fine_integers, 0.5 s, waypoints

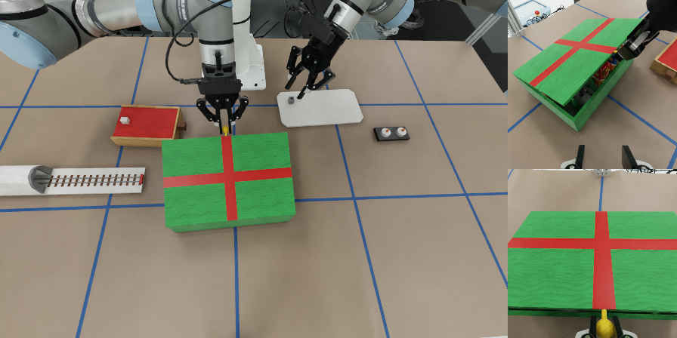R 440 -26 185, 42 3 -91, 6 -100 0, 21. L 348 172 232, 36 -44 -82, -77 -63 0, 44. Camera 804 7 707, -41 7 -91, 6 100 5
44039,-2594,18486,-30518,-964,-6789,2097,34822,17249,23175,25097,-11902,7816,4389

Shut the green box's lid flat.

43274,-2752,15106,-30558,-947,-6801,2,34820,17244,23168,25080,-11915,7820,4401
